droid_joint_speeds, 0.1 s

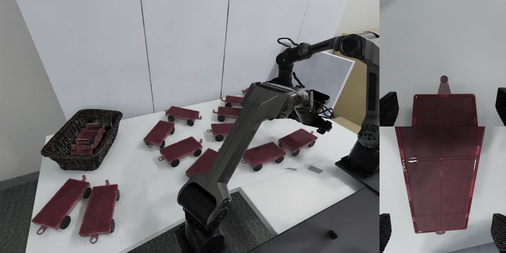R joints 5 115 -83 -20 63 -60, 395 -337 92, 2 -28 -96, 96 -26 10, 93. L joints -70 137 -108 -19 23 30, 189 -285 91, 10 -68 -72, -99 -14 0, 93. Camera -229 435 569, 74 -33 -58, -41 -91 0

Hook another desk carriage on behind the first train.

[-0.01, 0.11, 0.13, -0.05, -0.27, 0.12, 0.06, 0.06, 0.12, 0.09, -0.48, -0.19, 0.63, 0.06]
